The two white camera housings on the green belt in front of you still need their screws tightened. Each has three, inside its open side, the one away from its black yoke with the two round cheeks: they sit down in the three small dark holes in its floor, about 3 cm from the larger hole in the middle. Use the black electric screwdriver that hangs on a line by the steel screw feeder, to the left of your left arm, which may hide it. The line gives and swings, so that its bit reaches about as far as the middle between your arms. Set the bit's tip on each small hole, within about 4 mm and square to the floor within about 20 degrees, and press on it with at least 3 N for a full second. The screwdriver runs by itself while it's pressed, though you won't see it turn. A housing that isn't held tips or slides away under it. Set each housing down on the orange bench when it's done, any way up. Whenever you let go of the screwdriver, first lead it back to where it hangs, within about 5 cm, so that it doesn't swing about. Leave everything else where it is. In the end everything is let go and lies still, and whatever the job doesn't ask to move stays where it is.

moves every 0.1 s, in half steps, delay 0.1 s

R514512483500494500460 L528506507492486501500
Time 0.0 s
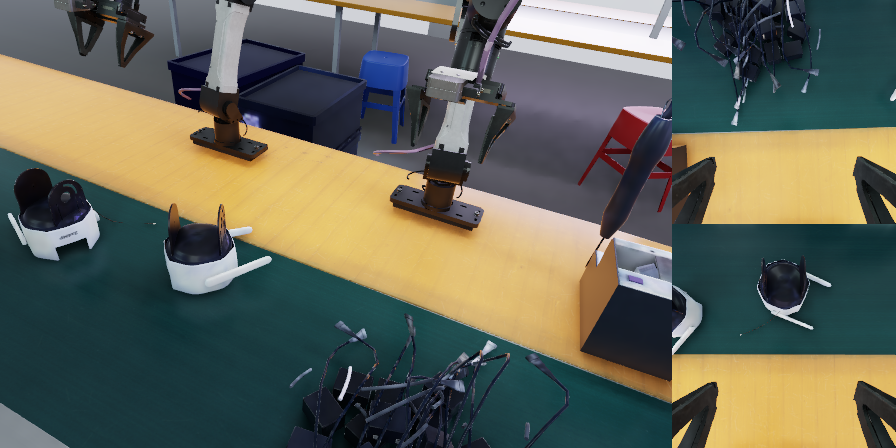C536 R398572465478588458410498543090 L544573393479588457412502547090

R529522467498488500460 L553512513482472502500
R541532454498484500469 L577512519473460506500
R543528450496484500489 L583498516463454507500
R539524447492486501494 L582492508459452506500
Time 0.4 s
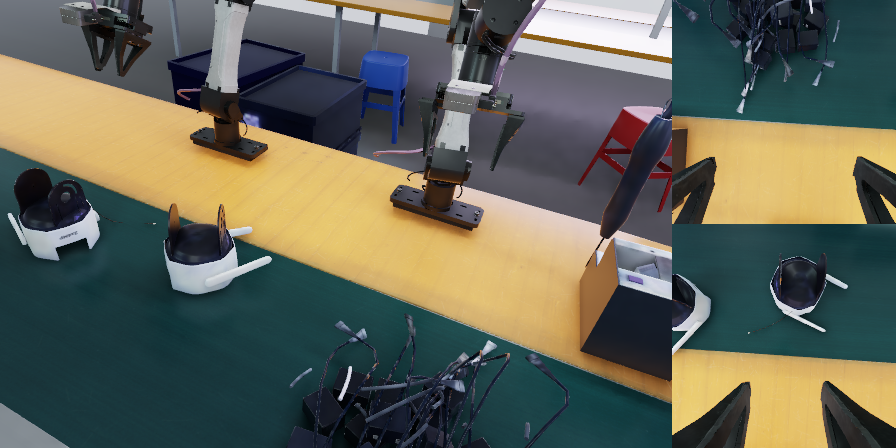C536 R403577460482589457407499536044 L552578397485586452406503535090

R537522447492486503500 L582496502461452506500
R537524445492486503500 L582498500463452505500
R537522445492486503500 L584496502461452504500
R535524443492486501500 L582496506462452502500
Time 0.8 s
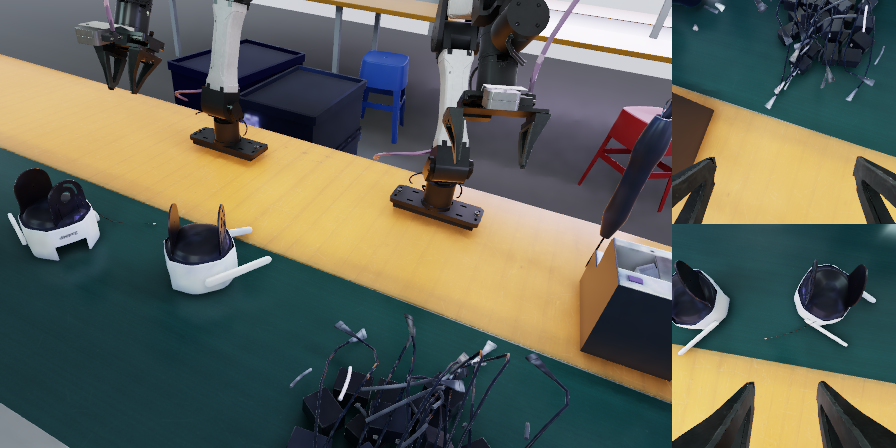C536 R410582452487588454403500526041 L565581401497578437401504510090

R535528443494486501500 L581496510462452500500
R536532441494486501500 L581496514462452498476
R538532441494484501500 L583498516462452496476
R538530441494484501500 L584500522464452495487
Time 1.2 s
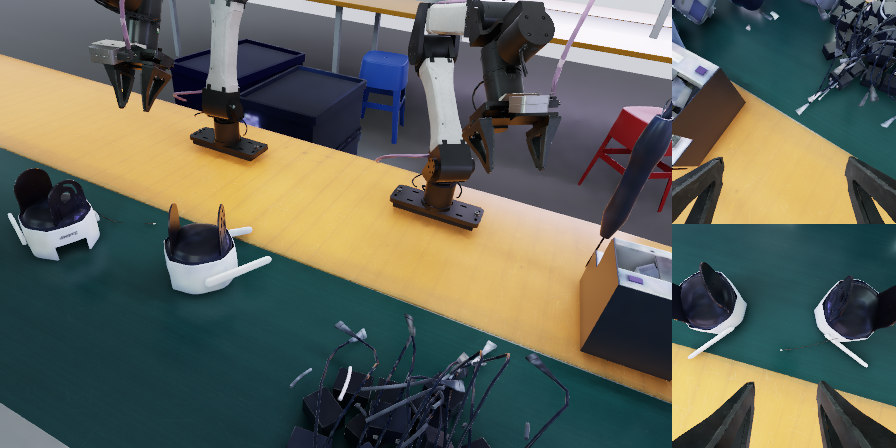C536 R417587445492587451401500516040 L578585406515568428401504484073

R538528439492484501500 L582500526465452491500
R540530439492484499500 L582500528467452489500
R542530440494484499500 L579502532467454487500
R542530440494484499500 L581500538469452485500
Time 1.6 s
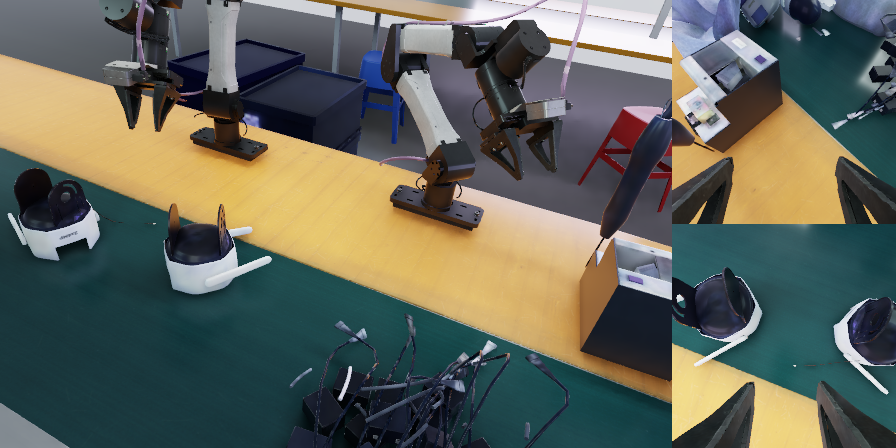C536 R423592436496586449400500507040 L590590412536558427409503458067

R544530440494482499500 L578500542470452481500
R530520459494488499500 L552490523475468484500
R530518461494488499500 L550488523477470484500
R529516465494488497500 L550486523479472486500
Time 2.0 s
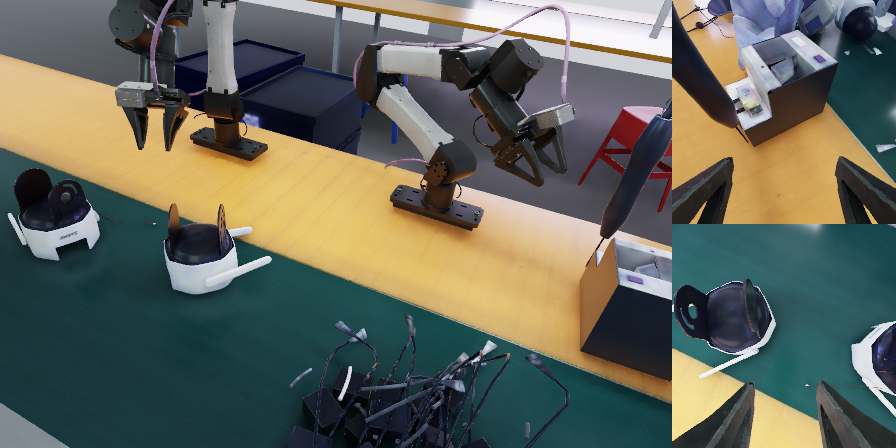C536 R428597429500586448400500500040 L600594419554550432421503439067

R534518463494486497500 L554490527479468486500
R527516472496488498500 L537484517483480488500
R524514476498490498500 L527480509483486486500
R522510478498490500500 L527478511483486486500
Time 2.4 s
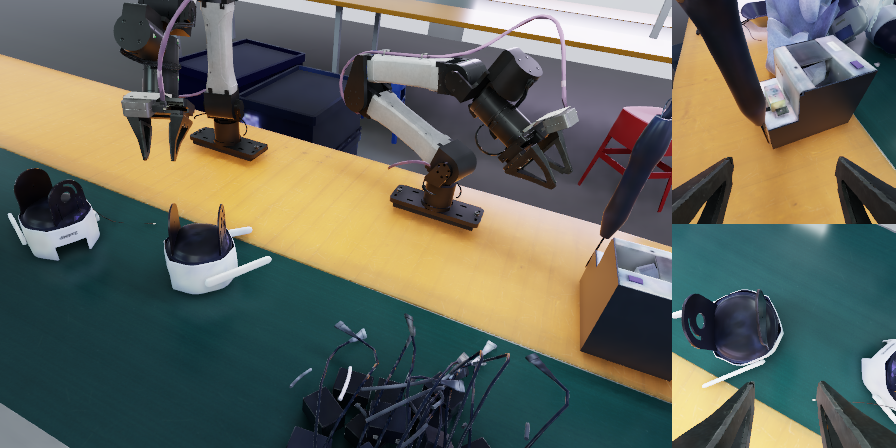C536 R432600425502584446400500496040 L606597424566545439431503428067

R522512478498490500500 L527484513483484486500
R522510480498490498500 L525484510485486489500
R518506482496490498500 L521480508487488489500
R518506484498492498500 L523480508487488489500
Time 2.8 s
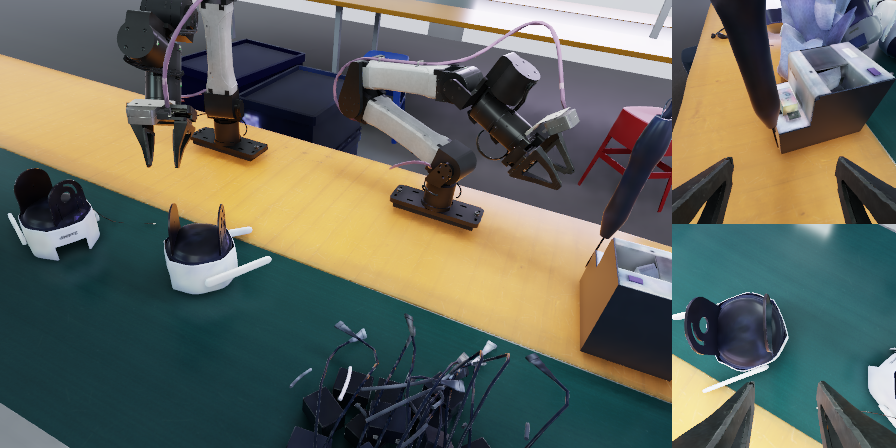C536 R433602423504584446400500493040 L609598426570541442436502423067

R520506484498492500500 L523480510487488489500
R522508484498490500500 L523482510487488489500
R517504486498492500500 L518480506489490489500
R511502489498494498500 L510476501489496491500
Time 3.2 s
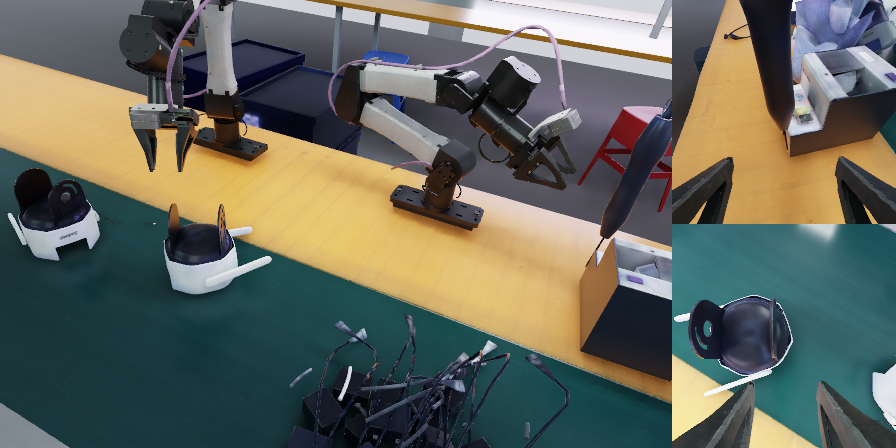C536 R435603421505584446400500491040 L612599428574539446440501420067

R511502491 L508474499491496491500
R511500493 L506476499491498491500
R509500493 L506476499491498491500
R509500493 L506476499491498491500
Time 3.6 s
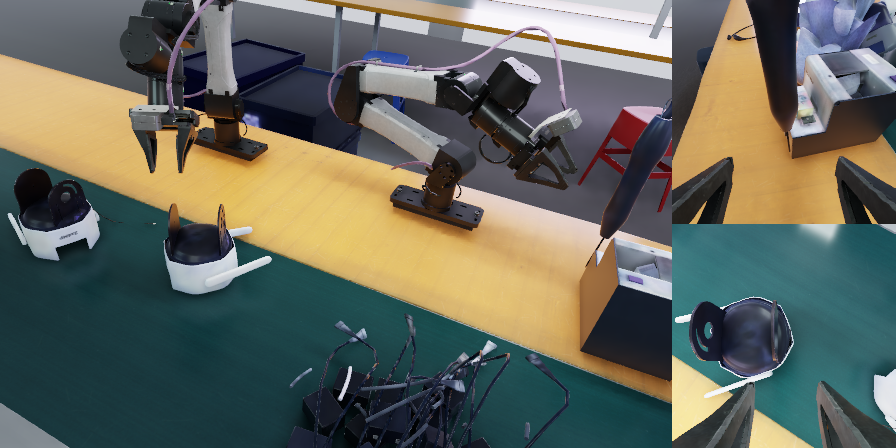C536 R435603421506584446400500490040 L613599428575538446442501419067

R509498493 L504480498493498493500
R507496495 L502488498494500495500
R504492496 L502494500
R500492496
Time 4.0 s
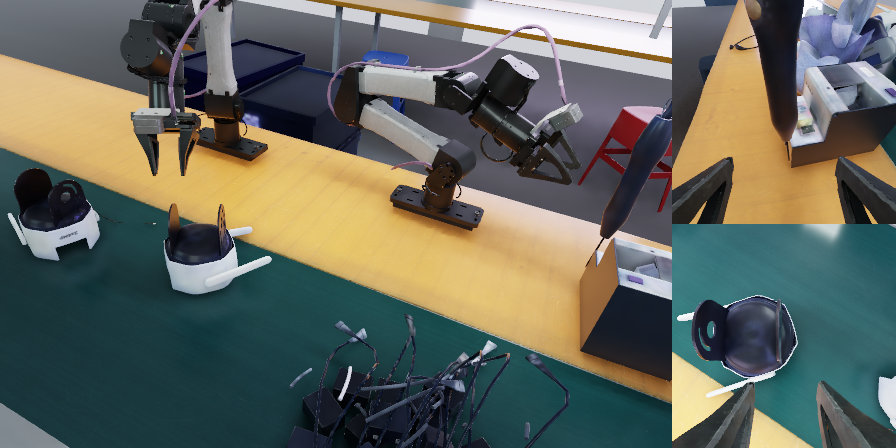C536 R436604420507584447401501488040 L613596428577533445442500419067

R500492496
R500492496 L498504498
R500494498 L498504498
L498502498
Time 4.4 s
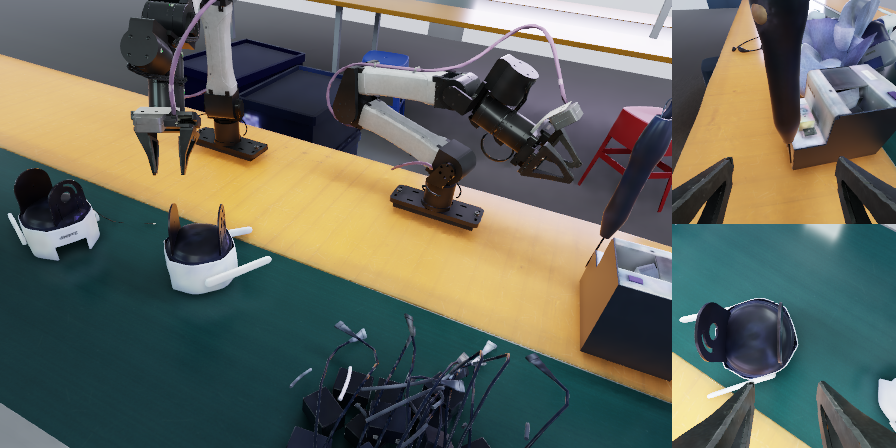C536 R437603420507584446401501488040 L614596428577533446443500418067

hold
hold
hold
hold
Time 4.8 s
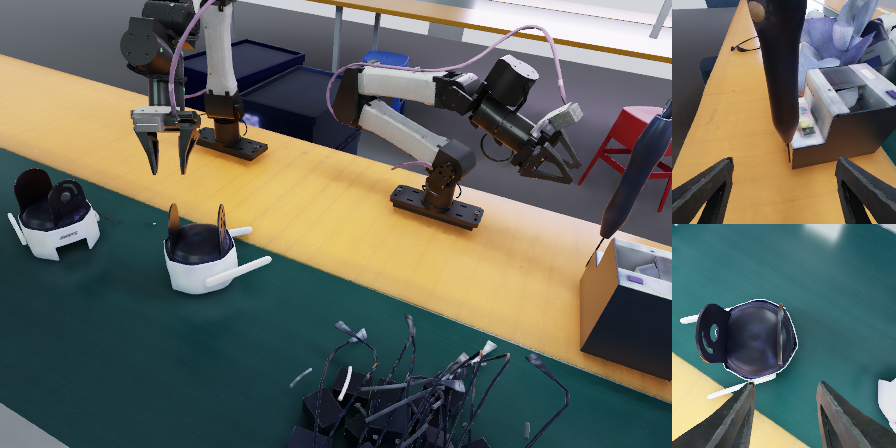C536 R437603420507584446401501488040 L613596428577533445442500418067

hold
R507520485500502502500 L521516486498498502500
R515540467500504502500 L541532472496498504500
R518556459500506502500 L554542463496498504500
R508564461502508500500 L558530459492500501500
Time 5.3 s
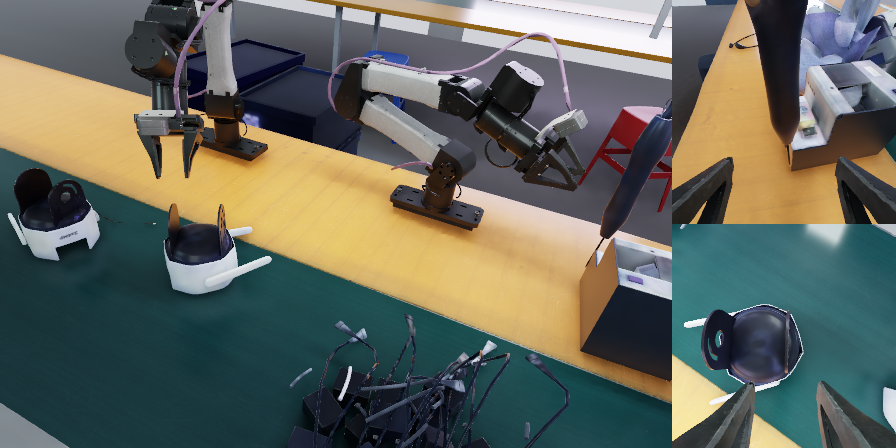C536 R439605417509583445401501486040 L616601426576536446443499418067

R497554468502510500500 L554500461486500495500
R492548475502510502500 L552480463483500490500
R494540483502508502500 L539476468485500489500
R495536487502506502500 L533476473487500489500
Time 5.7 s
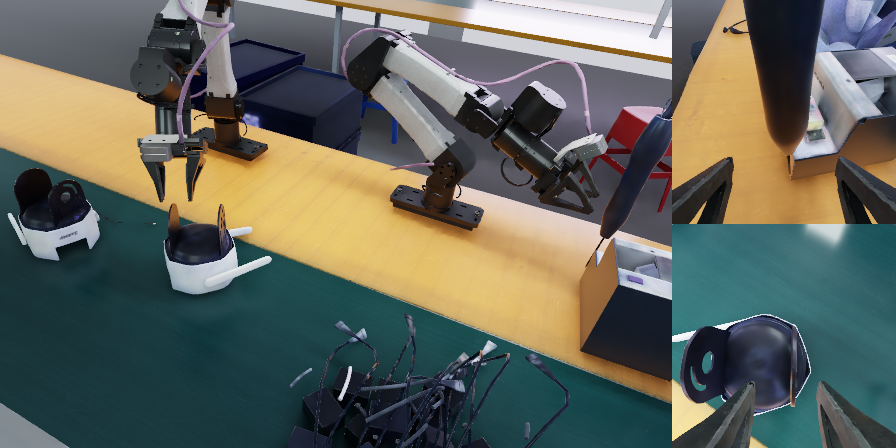C536 R441612411508583445401501488040 L624607421575538446443496418067

R493534489502506500500 L528478479491500491500
R493538491504506500500 L524482480493500493500
R492538495504506500500 L522484482494500495500
R494536495504506500500 L520480484494500495500
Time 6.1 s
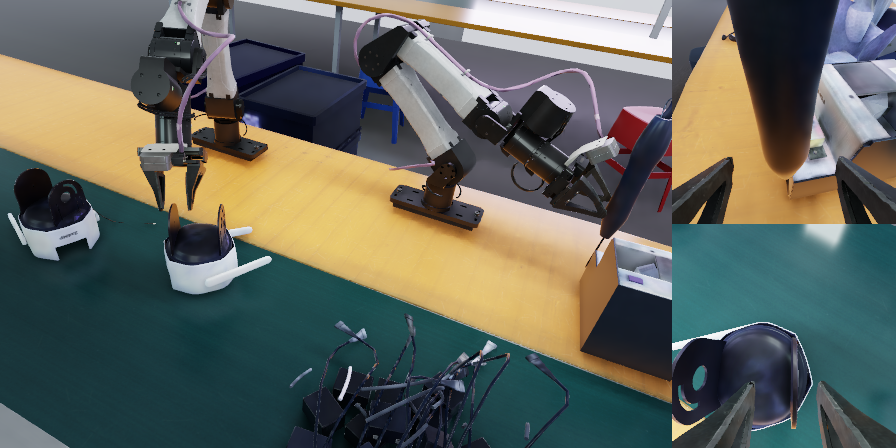C536 R441614409508583444401501488040 L628607418576536445443496418067

R494534497504506502500 L520478484494500495500
R494536497506504503500 L522472484493500493500
R494536501506504503500 L520470484493500493500
R494532503506504501500 L515470487493500493500
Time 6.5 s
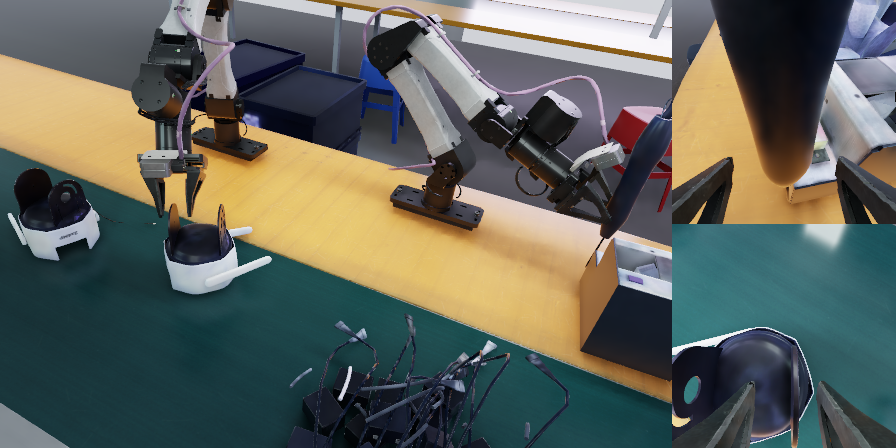C536 R441616407508582444401501488040 L630608416575537446443496418067

R493524505504504502500 L513470491495500493500
R493522507506504503500 L509472493495500493500
R493524509506504501500 L509476493494500495500
R493524509506504501500 L509478495
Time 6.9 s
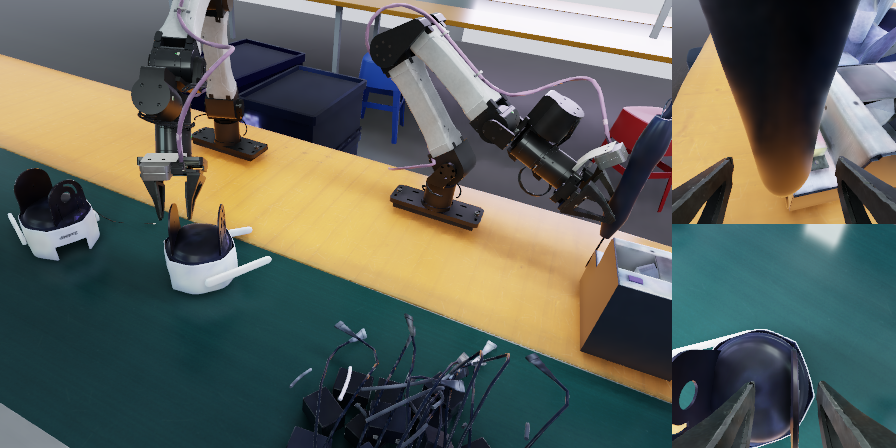C536 R441617406507582443401501488040 L631607416575536445443496418067

R493524509506504501500 L509480495
R495520508506504501500 L506482497
R495510506 L504488496
R496502502 L502496498
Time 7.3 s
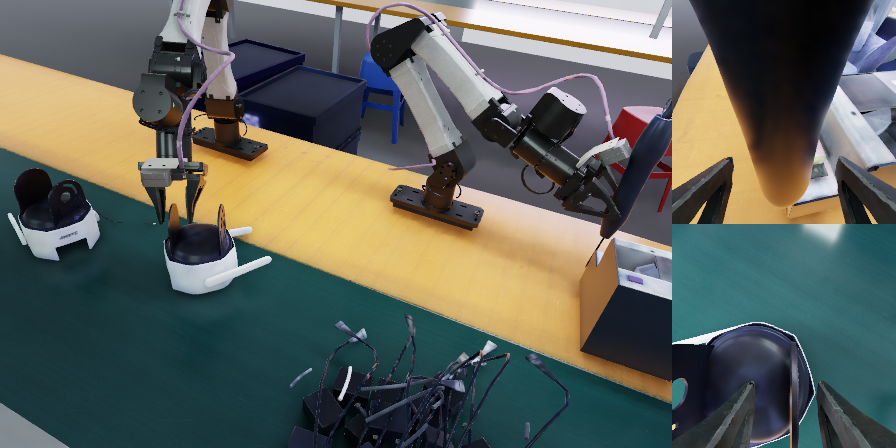C536 R441620407506583445401501490040 L631605415576534444442495418067

hold
hold
hold
hold
R500500502500500500460 L500500500500500500460
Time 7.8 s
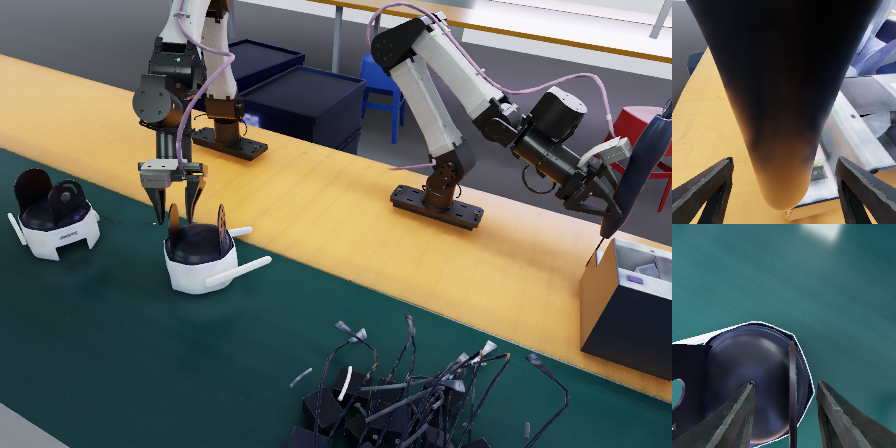C536 R440620407506584445400501490040 L632605415576533444443495418067

R500500502500500500460 L500500500500500500460
R500498502500500500483 L500500500500500500460
L500500500500500500466
L500500500500500500466
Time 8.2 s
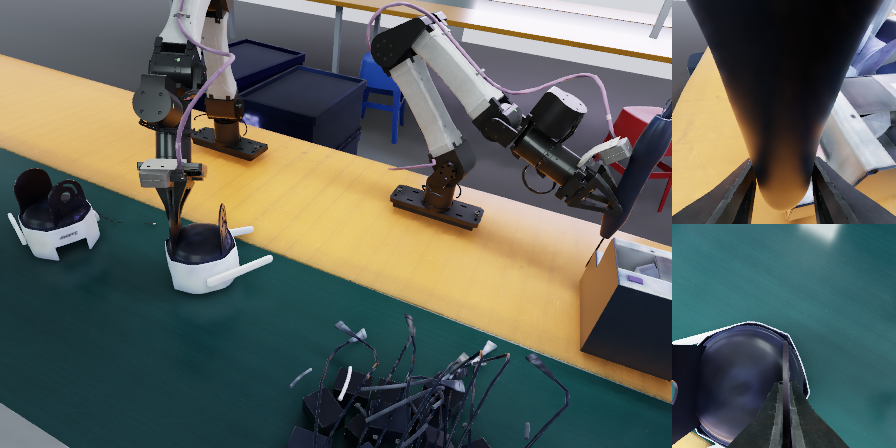C536 R440620407505583445400500491003 L632605415576533444443495418035

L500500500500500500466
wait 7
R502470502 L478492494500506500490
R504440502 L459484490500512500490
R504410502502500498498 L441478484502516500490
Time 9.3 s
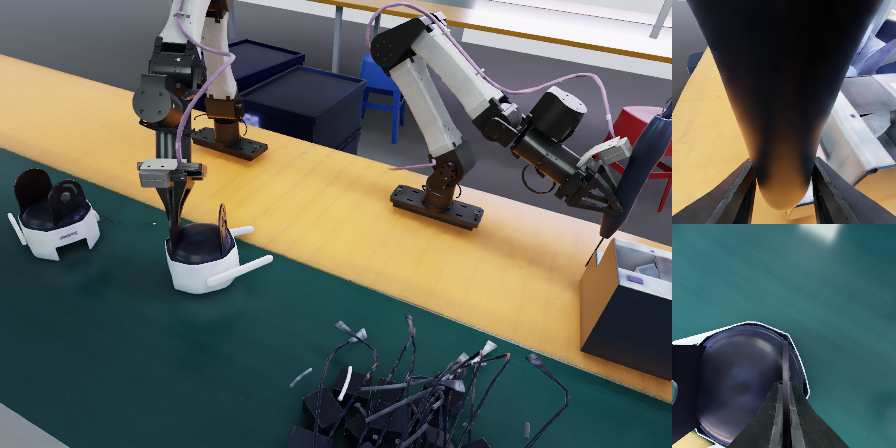C536 R440620408505584446400500491003 L631604415576534444442494419035

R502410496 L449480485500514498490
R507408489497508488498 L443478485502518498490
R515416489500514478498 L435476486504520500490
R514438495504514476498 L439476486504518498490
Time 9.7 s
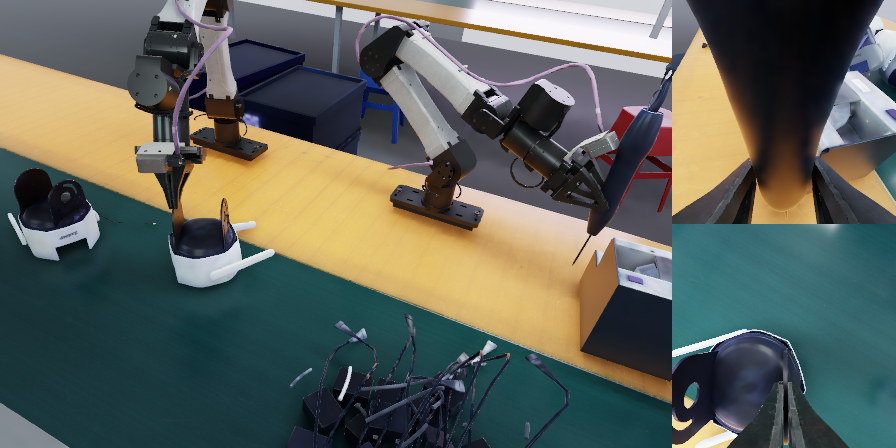C536 R440611409506586450400503492002 L622602412570533437436492424035

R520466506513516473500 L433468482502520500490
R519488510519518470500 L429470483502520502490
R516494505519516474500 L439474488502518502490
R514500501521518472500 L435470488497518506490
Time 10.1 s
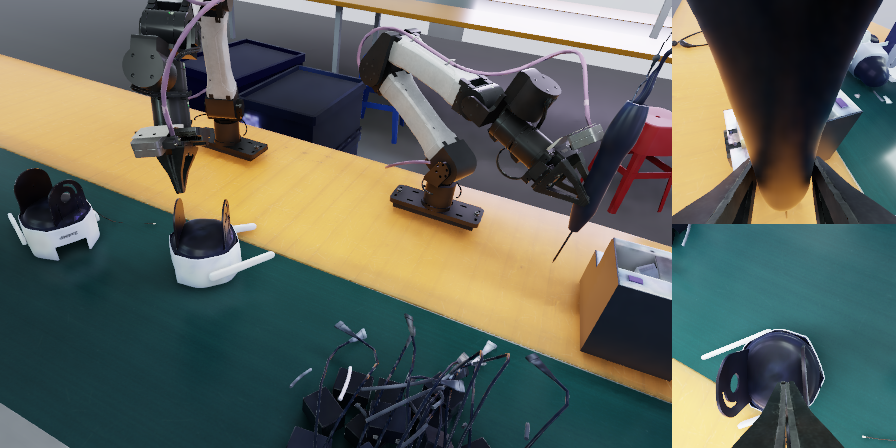C536 R444605410515588454401516500000 L611597408561535429427489432035

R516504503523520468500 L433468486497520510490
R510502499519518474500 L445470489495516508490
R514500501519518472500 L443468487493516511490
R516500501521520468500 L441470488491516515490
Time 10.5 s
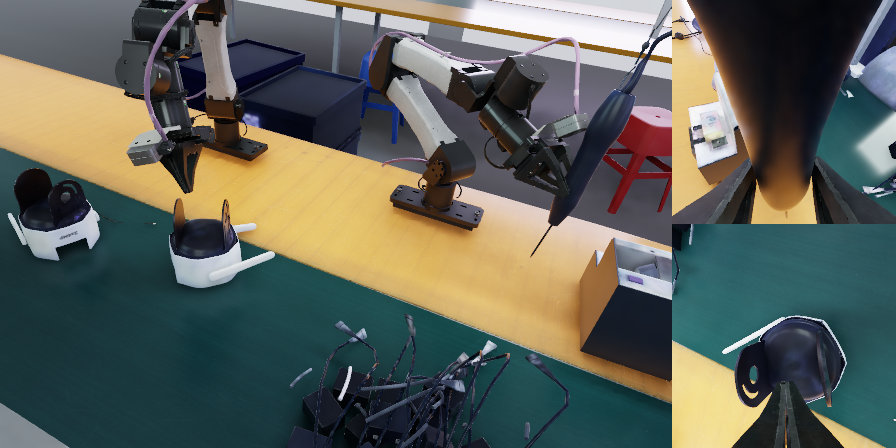C536 R446606412523590462405529511000 L601593406551535422422482441035

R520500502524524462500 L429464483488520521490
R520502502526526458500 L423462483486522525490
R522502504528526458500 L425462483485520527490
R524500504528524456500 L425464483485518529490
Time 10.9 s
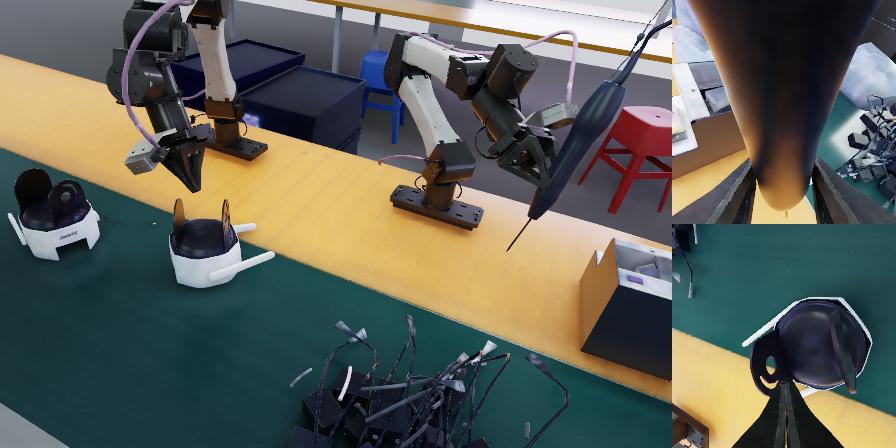C536 R449607414535589470414543526000 L590589402538536415418470451035

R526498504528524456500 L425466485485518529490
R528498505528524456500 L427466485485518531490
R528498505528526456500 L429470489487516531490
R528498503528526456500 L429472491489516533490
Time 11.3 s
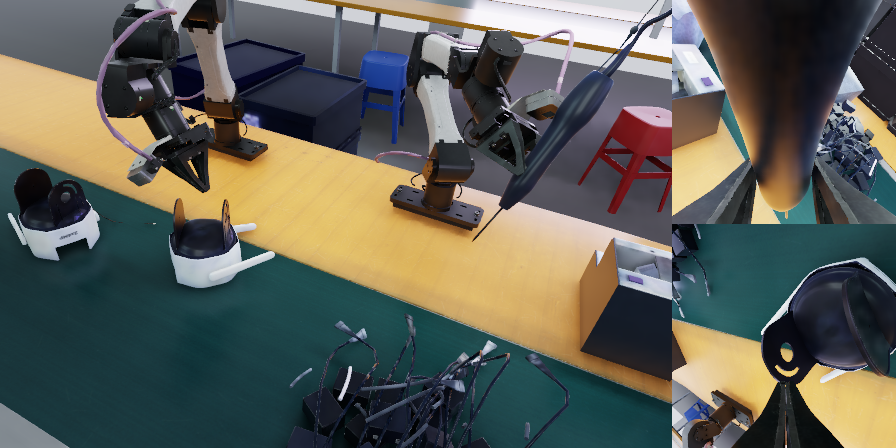C536 R453608415549584477428554544000 L578583399522533408419455464035

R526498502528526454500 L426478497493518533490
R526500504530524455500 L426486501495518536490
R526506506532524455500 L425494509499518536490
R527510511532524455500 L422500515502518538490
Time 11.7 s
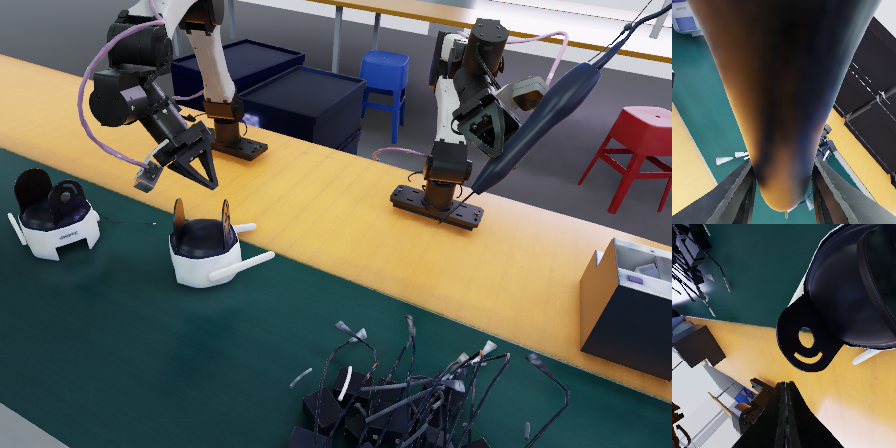C536 R456606416563575479447561559000 L566578398508529405424440476035

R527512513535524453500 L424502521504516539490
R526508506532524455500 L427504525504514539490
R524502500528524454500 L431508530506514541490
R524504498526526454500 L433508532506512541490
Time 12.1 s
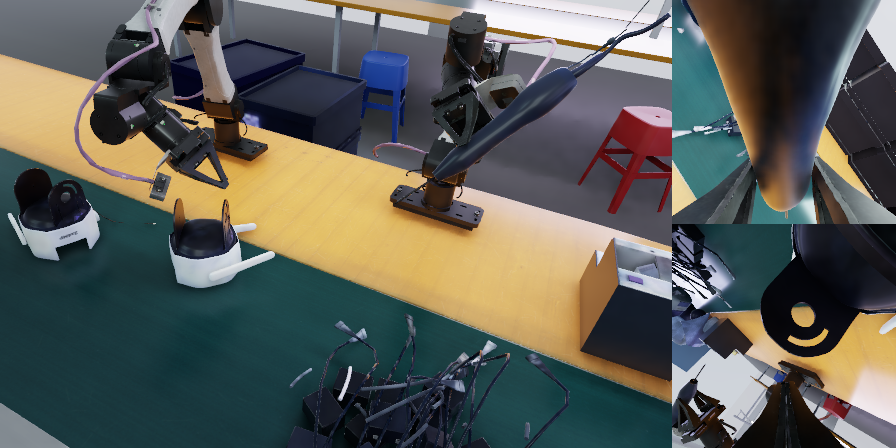C536 R460608420575564483468558575000 L553576400493528404433427484035

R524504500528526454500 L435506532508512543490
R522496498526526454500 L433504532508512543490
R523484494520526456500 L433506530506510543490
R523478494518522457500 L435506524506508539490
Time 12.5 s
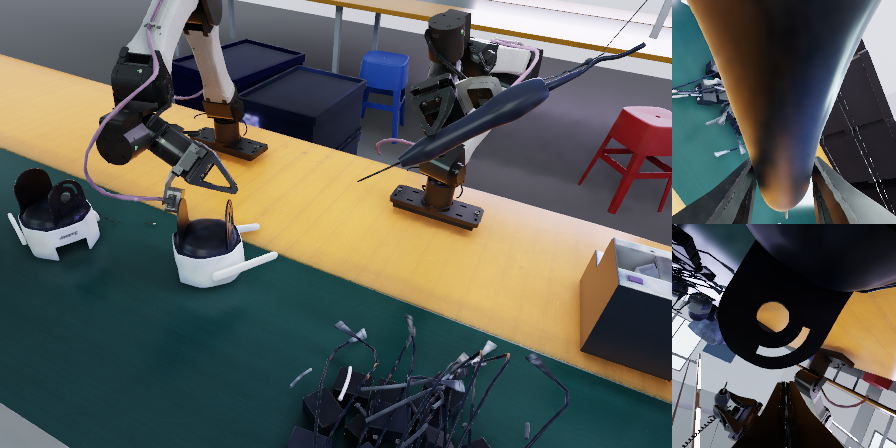C536 R464612422584550482490547588000 L542576405479527406445417489035

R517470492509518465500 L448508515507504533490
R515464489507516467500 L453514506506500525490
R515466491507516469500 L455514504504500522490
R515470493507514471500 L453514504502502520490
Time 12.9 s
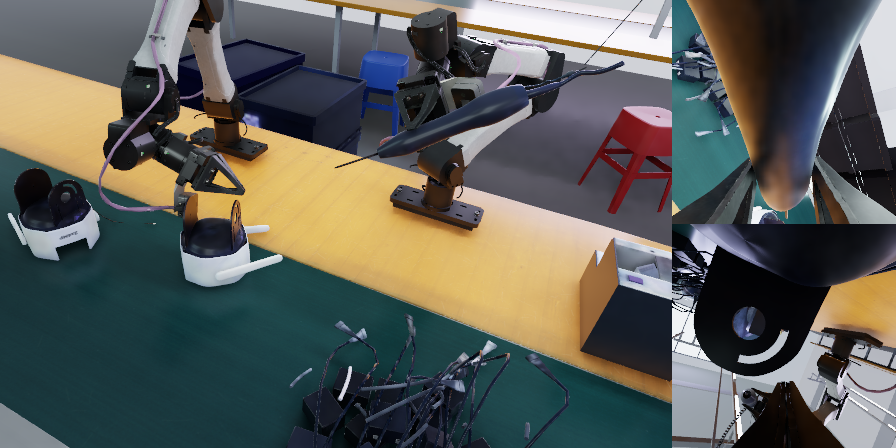C536 R467613423589539478507537593000 L535576408474526407452413489035

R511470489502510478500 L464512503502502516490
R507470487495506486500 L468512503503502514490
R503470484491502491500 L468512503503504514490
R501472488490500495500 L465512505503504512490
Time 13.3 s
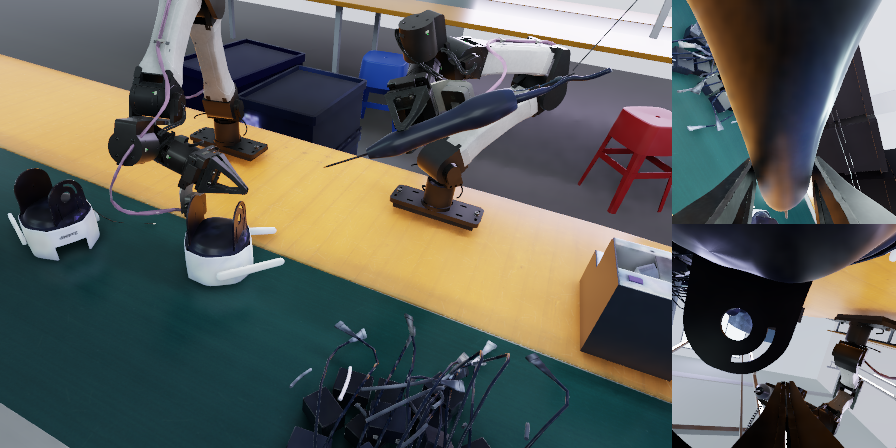C536 R468612424591532474517529594000 L532577408475525407455412488035

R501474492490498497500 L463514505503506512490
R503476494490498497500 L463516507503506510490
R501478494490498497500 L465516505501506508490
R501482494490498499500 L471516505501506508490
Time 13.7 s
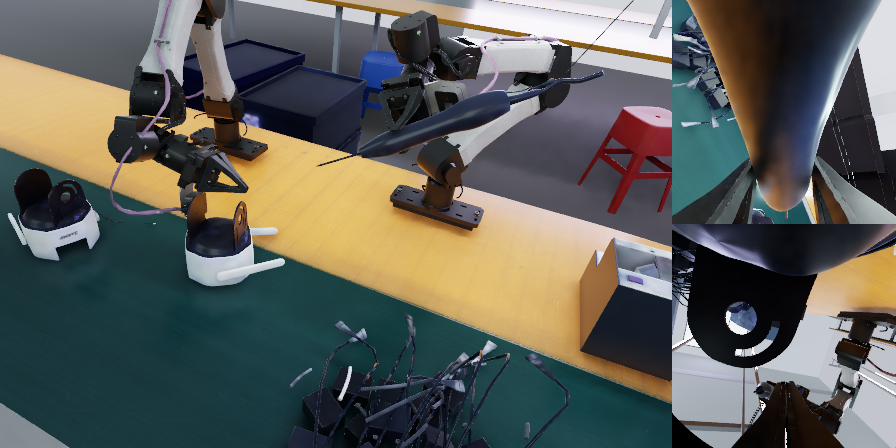C536 R468611423591530473518530594000 L529577408475525406456411488035

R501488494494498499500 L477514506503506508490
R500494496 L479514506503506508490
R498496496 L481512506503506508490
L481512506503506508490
